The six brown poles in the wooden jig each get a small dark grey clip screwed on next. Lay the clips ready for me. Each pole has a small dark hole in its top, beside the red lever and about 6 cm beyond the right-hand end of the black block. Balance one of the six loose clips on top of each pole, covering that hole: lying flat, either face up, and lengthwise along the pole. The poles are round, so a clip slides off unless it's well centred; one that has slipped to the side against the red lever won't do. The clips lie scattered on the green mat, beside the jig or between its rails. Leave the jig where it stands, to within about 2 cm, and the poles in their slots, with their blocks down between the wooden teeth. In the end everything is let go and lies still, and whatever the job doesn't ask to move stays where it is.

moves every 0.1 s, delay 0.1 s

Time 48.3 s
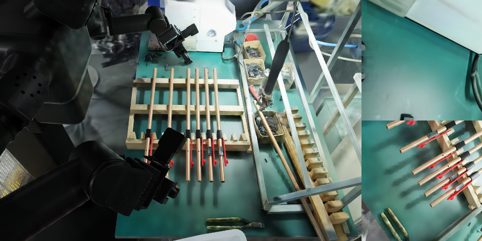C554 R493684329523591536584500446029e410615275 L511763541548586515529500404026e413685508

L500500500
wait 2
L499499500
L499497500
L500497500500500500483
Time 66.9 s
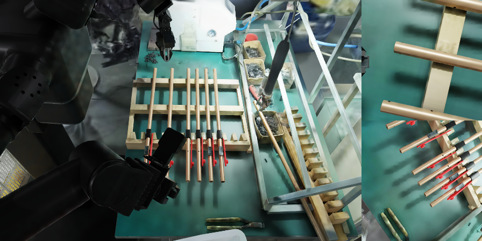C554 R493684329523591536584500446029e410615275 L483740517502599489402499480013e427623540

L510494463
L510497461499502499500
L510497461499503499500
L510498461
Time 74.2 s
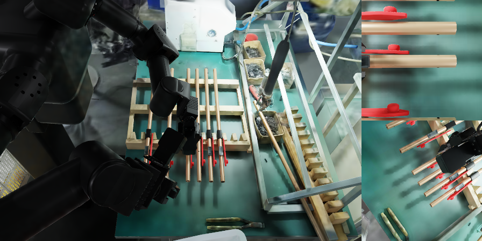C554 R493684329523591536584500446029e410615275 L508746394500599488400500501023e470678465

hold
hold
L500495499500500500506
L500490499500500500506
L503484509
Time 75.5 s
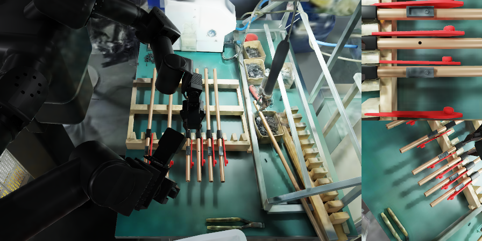C554 R493684329523591536584500446029e410615275 L512739417500599488400500502028e470673487

L506501536501499500500e488500525
L506501536e487500524
L505502535
L506501536
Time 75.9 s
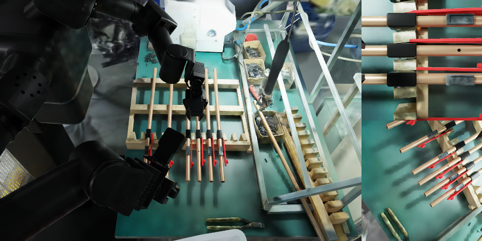C554 R493684329523591536584500446029e410615275 L515739431500599488400500501028e466671497

L507501536
L507501536501499500500
L507501536
L507500536
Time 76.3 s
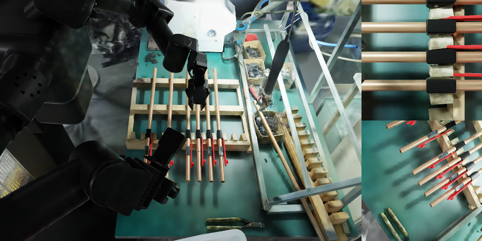C554 R493684329523591536584500446029e410615275 L518739444500599489400500501028e462668506

L507501537
L507501537
L507501537501498500500
L507501538
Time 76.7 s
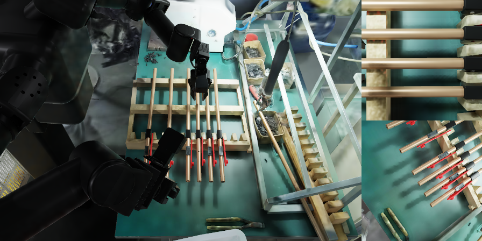C554 R493684329523591536584500446029e410615275 L520739458500599489400500501028e458665513

L507501537
L507501538
L507501537
L507501538
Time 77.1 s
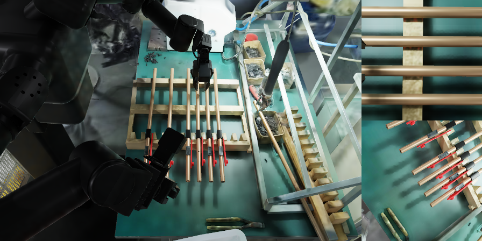C554 R493684329523591536584500446029e410615275 L523739472500599489400500500028e454661519

L507501537
L507500538
L507500537501498500500
L507500537
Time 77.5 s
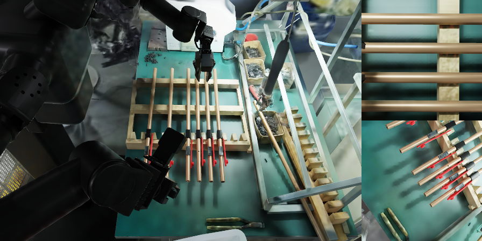C554 R493684329523591536584500446029e410615275 L526739486500599489400500500028e452657523

L507501536
L508500537
L508499537
L509498537e498499502
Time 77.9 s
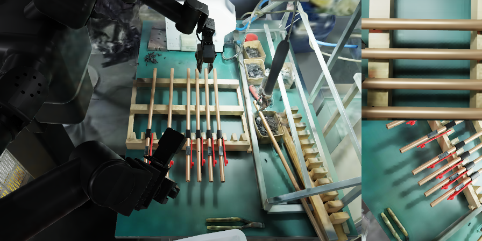C554 R493684329523591536584500446029e410615275 L528739499500599489400500500028e450655525

L509499537e499501500
L506502536501498501500
L505504535
L508507532
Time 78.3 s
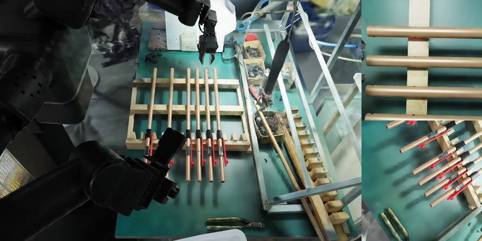C554 R493684329523591536584500446029e410615275 L531740514499600491400499499028e451655525

L507511529
L505509517
L503511510
L503514507
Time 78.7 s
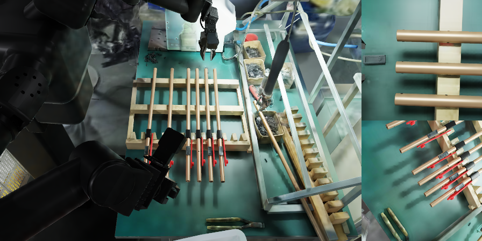C554 R493684329523591536584500446029e410615275 L533743522500600491400500498028e454656523

L501515507
L502511505
L502508504
L502507502500499499500
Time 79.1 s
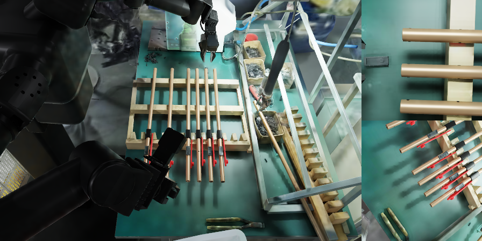C554 R493684329523591536584500446029e410615275 L533748525499600491400499498028e456658520

L501507501
L500508500
L499509501
L499509500
